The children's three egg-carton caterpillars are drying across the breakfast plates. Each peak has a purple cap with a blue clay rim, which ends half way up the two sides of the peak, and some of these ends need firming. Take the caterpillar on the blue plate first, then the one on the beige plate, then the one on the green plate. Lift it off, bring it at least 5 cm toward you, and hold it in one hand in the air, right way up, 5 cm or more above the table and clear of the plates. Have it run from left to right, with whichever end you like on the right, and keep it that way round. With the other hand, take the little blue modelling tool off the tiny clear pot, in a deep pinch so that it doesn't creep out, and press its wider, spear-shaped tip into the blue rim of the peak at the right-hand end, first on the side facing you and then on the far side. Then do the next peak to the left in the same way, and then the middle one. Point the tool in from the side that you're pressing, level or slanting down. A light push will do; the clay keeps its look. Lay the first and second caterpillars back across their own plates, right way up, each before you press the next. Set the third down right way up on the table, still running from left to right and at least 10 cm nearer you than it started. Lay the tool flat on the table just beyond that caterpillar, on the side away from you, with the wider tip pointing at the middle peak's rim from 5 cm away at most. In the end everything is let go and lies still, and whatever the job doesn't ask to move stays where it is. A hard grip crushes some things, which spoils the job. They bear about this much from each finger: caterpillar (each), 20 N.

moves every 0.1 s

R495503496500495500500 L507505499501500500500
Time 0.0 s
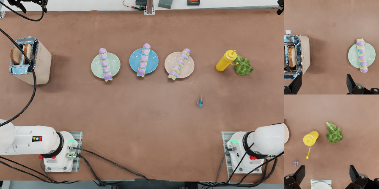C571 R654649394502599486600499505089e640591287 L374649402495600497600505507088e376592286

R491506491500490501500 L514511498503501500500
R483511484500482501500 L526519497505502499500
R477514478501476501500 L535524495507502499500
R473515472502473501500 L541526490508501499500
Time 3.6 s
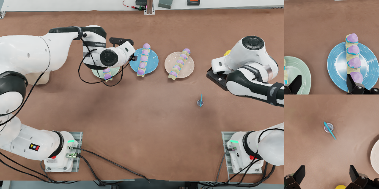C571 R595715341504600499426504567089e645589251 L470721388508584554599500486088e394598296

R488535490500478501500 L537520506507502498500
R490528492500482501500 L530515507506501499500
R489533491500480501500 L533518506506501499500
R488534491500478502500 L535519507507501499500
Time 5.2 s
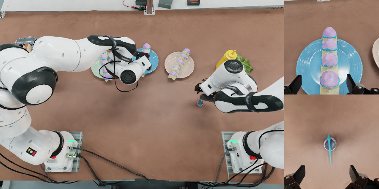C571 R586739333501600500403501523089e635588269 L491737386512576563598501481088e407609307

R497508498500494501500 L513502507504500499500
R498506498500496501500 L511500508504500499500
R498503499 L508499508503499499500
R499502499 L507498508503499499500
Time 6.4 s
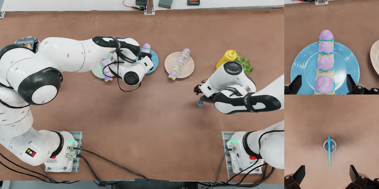C571 R586741332500600500402500518089e634588270 L494737388512574566598501482088e410611307

hold
hold
hold
hold
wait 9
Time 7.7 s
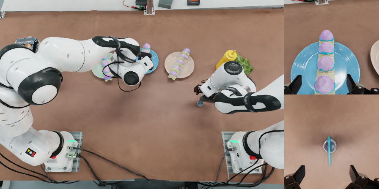C571 R586741332500600500402500518089e634588271 L494737389512574566598501482088e410611307

R499512501500499500460 L499510499
R499522502500499500460 L499519499
R500529502500499499460 L499526499
R500525500500499499462 L498525499
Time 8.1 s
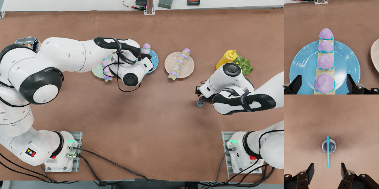C571 R586745332499600501402499518053e631589274 L494740388513574566598500481088e410612308

R500523501499499499477 L499526500
R499518502500499499486 L500523503
R498515504 L502520504
R498513505 L503519505
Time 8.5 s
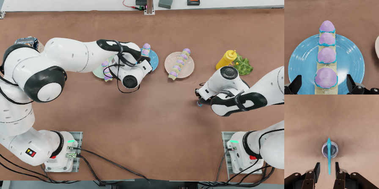C571 R586751332500600500402500517034e626590280 L492745387513575565598500481088e411614310

R498511505 L504517506
R498511505 L504517506
R498510504 L504516506
R498509504 L504513505
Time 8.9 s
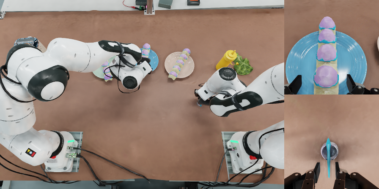C571 R586754332500600500402500517034e623591284 L492748387513575565598500481088e412616312

R498508504 L504510505
R498506504 L504507505
R498503504 L504505505
R498502503 L504505505
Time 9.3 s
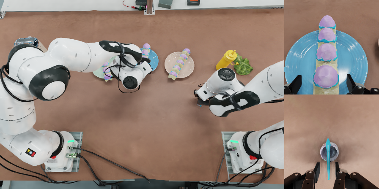C571 R586756332500600500401500517034e622592285 L493749388513575565598500481088e413617312

R498500503 L504505504
R498500503 L503505502
R498500503 L503503501
R498500503
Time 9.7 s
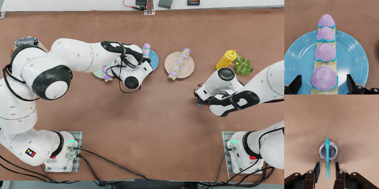C571 R586756333500600501401500517034e621592286 L493751388512574566598500481088e414618313

hold
L499498500
L498498500
L498498499
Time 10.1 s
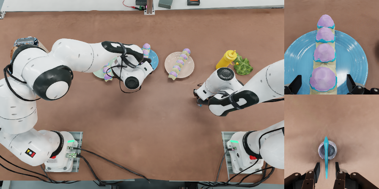C571 R585756333500600501401500516034e621593286 L494751389512574566598500481088e414619313

L498498499
L499498499
L499498499
L499498499
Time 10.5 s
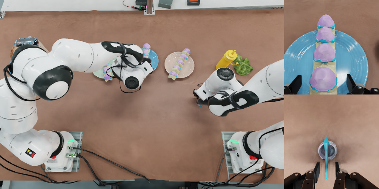C571 R585756333500600501401500516034e621593286 L494751389512574566598500481088e414619313

L499498499
L499498499
L499498499
L499498499
L499498499
L498498499
L499498499
L499498499
L498499498
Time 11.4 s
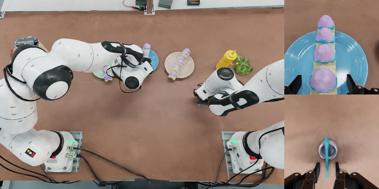C571 R585756333500600500401500517034e621593286 L494751389512574566598500481088e414619313

L498499498
L498500498
L498500498
L498501498
L498502498499500500465
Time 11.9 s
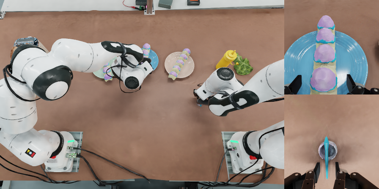C571 R585756333500600500401500517034e621593286 L494750389512574566598500481087e414618313

L498504498499500500465
L498504499500500500466
L499504499500500499484
L500503500
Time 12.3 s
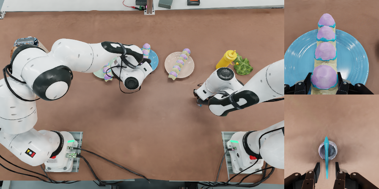C571 R585756333500600500401500517034e621593286 L493751388512574566598501482053e414618313

L500502501
hold
hold
hold
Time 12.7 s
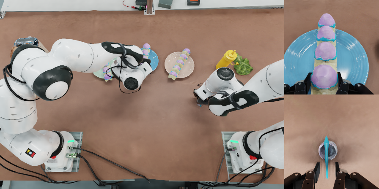C571 R585756333500600500401500517034e621593286 L493751388512574566598500482053e414618313

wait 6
L501502500
L501502500
L501502500
L501502499
L501502500
L501502499
L501502500
hold
hold
hold
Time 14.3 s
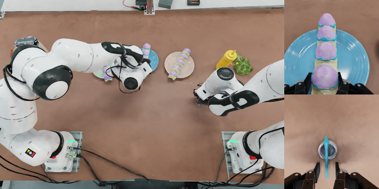C571 R585756333500600501401500517034e621592286 L493752388513574566598500481053e414618313

hold
R501500499500499500466 L501500501500500500493
R501500499500499500466 L502499501500500500493
R501500499500499500467
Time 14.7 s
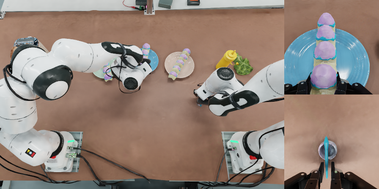C571 R585756333500600500401500517011e621592286 L493752388513574566598500481046e414619313

R501500499500499500482 L502499501
hold
hold
hold
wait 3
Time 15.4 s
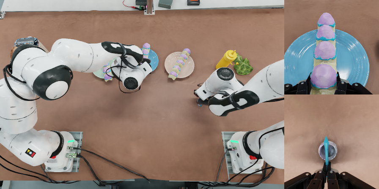C571 R585756333500600500401500517004e621592286 L493751388513574566598500481046e414619313

hold
hold
hold
hold
hold
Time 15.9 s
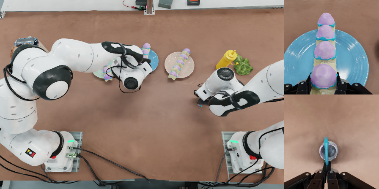C571 R586756333500600500401500516004e621592286 L493751388513574566598500481046e414618313

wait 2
L499486500
L499473500
L499458498500502501500
L497446496500504501500
L494439493500505500500
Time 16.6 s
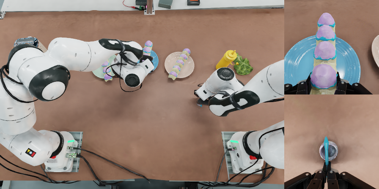C571 R586756333500600500401500516004e621592286 L496746389514574565598499480046e413617312

L491447483501512500500
L488459473501518501500
L486474466501523502500
L487484464502525502500
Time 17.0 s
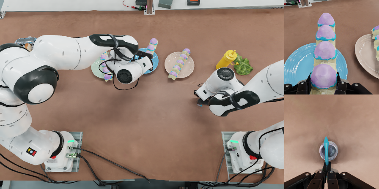C571 R586756333500600500401500516004e621592286 L499733385528574561592498461046e407610307

L488491464502526502500
L490493465501525500500
L492493465501525500500
L493493466501524499500
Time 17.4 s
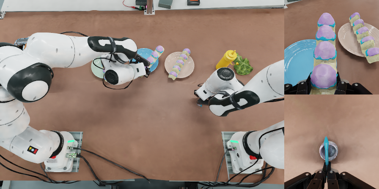C571 R586756333500600500401500516004e621592286 L499733376543574552577499437046e403608308

L494492467501525499500
L496493468501525499500
L497497468500525499500
L498501469500525499500
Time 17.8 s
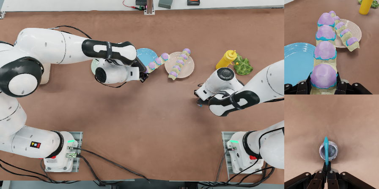C571 R586756333500600500401500516004e621592286 L500730367557572540557500418046e396608312

L499505468499525499500
L500507468499525499500e464524536
R499486500500501500496 L501508468499526500500e466529537
R499472500 L502508468499528500500
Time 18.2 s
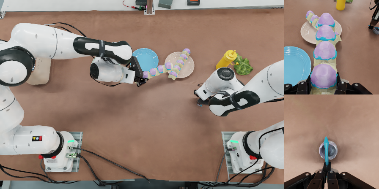C571 R585755333500600501401500516004e623592284 L499730359565572525535501406046e387613320

R496460498498509499496 L504508468499528499500
R493452495498517498496 L508505468498528498500
R490458492497524498496 L509504470499525498500
R486467491497527498496 L508503473499523498500
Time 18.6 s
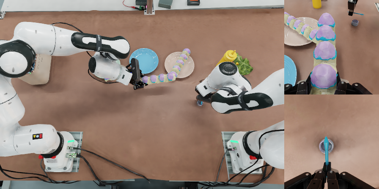C571 R584745333502600500404502527004e630589275 L500731352569572509513500401046e382620327

R486480490496529497496 L505503480500516499500
R484489491495530497496 L503502486500510499500
R483493491495530497496 L502502490501506500500
R482495492495530497496 L501502490501505500500
